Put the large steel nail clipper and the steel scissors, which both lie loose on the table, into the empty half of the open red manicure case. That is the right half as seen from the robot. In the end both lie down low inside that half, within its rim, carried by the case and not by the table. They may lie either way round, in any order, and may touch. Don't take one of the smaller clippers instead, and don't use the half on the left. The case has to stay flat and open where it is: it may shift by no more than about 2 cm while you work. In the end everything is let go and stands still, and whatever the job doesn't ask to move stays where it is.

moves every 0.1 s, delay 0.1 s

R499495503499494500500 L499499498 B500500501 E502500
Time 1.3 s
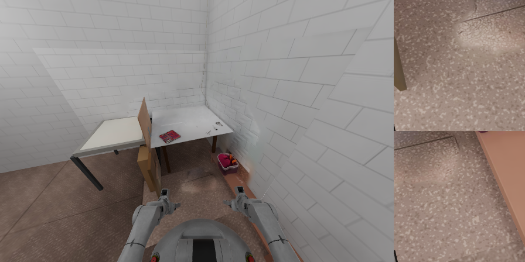C533 R563714348499587549600500503119e555607232 L454716344503588547600497500119e440607230 E500533

R498491506498489500500 L498499496
R501484511498485499500 L496499491499500500500
R502480513498482499500 L495499487
R505475515498479499500 L493498482497500500500
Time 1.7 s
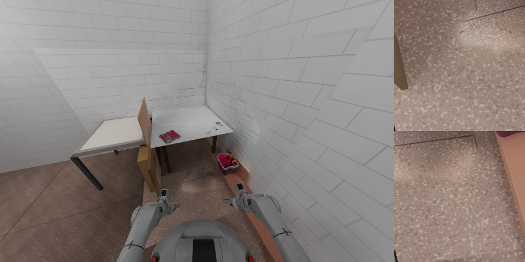C533 R561710350490589545598501520119e564608235 L453715342503588547600497500119e439607228 E500533

R506472515497477499500 L492498478496500500500
R510468517496476497500 L491496476497500500500
R511464518496474497500 L491496473497500499500
R514460521497472497500 L490496470496500499500
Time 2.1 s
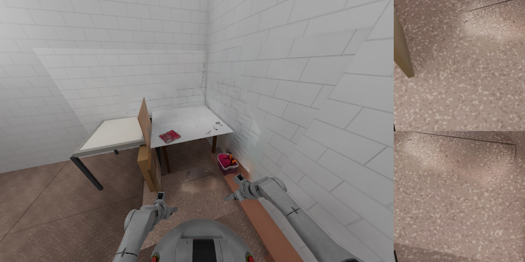C533 R559701353478591536588503548119e582606245 L450714336503590544600497500119e438606224 E500533

R517457523497471496500 L489496469496500500500
R518452525497470495500 L489496468496500500500
R519448527498469494500 L489496467496500500500
R520444529498469494500 L489495467496500500500
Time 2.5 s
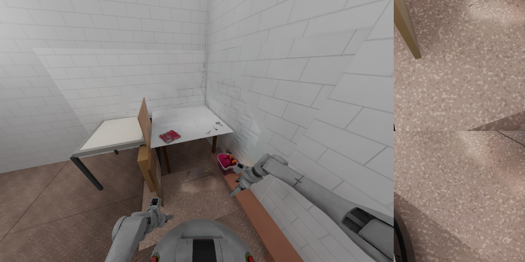C533 R561685357469594512555507584119e603591267 L445711323503592539600497500119e435603216 E500533

R518443528498468494500 L489495467496500499500
R517441527499467494500e510451552 L489495467496500499500
R516441524499466493500e513434553 L489496468496500500500
R519434529500467492500 L490496470496501500500
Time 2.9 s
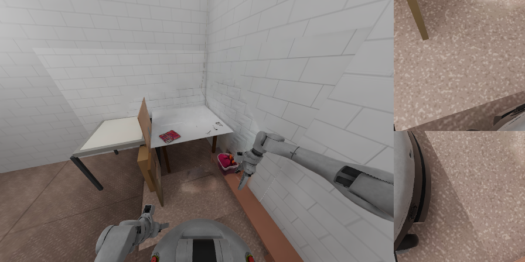C533 R566670360474596493515512598119e608577285 L440709313503594535600496501119e432600209 E500533

R519428532501466492500e502411550 L491496471496501500500
R520423531502464491500e495404545 L491496474496500500500
R521419530503462490500e488403539 L493496476497500499500
R521418529505462490500e486409529 L494497481
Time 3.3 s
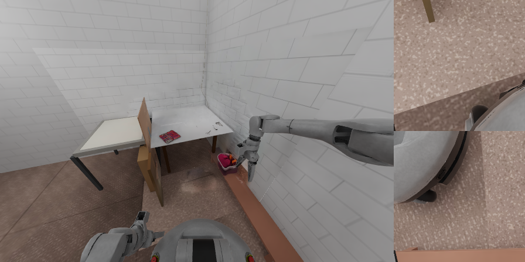C533 R573651362492597478470519594119e609547302 L436707301503595530600497500119e429596203 E500533

R519420528506463490500e485419518 L495498483498500500500
R511431524506468491500 L498498489
R510445512504471492500 L499498492
R514455504503474491500 L499499495
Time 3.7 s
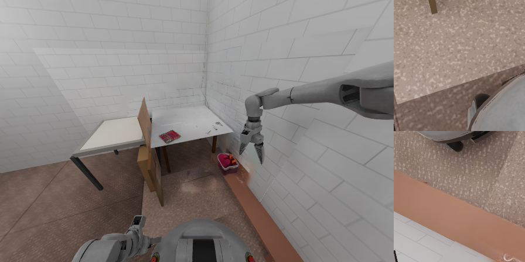C533 R582625368515598485432522570119e605520309 L434706296503596529600497501119e428594199 E500533

R514457503504476492500 L501500497
R513462501504479493500e503461487 L501500498
R513465500504481494500e503461485
R508467504505483495500
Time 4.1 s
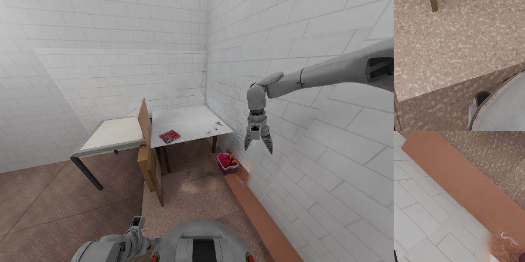C533 R587612368528596494417527549119e606507306 L433706295503596528600497501119e428593199 E500533

R508472502504485496500
R505485500502492498500 Le495499502
R501495499e498488496 Le495500502
Re496491499 L497500500
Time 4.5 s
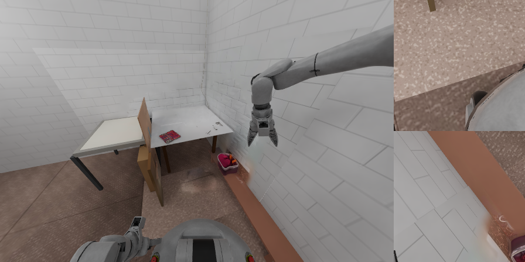C533 R591602369534594505411530534119e608498301 L434706295504596528600496501119e427593198 E500533

R498497501
hold
hold
B505499505
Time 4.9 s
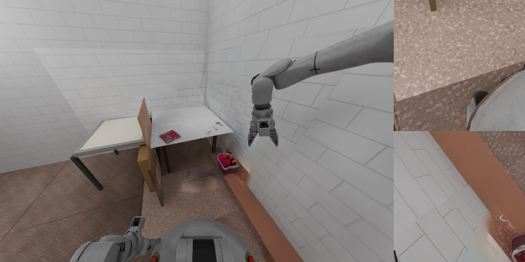C533 R591601369534594506411530534119e607496300 L434706295503596528600496500119e427593198 E500533

B509498509
B514497512
B518495514
B520494514
